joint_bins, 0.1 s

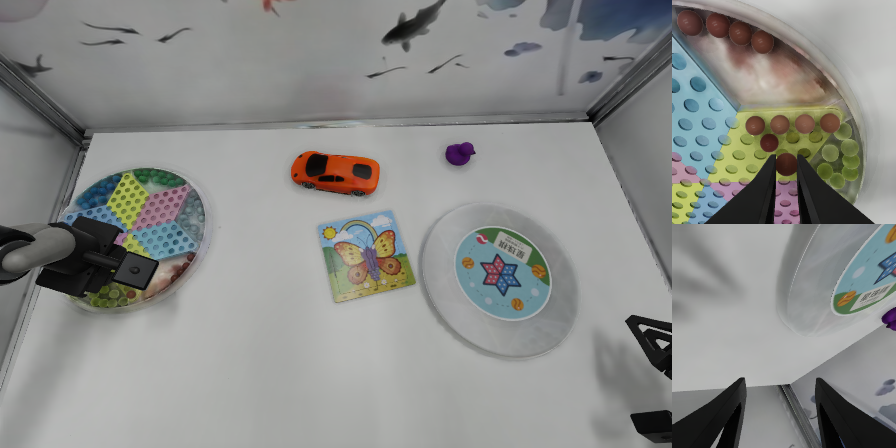R joints -38 91 -72 -95 -61 0 10, 377 -460 86, 69 7 -72, 39 80 46, 44. L joints -43 54 -49 -80 -24 -4 -69, 481 338 56, 1 0 -100, -96 28 -1, 13. Camera 350 -4 551, 39 -2 -92, -1 -100 1

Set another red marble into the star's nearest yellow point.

128 128 128 128 128 128 128 128 128 128 128 128 129 129 128 26
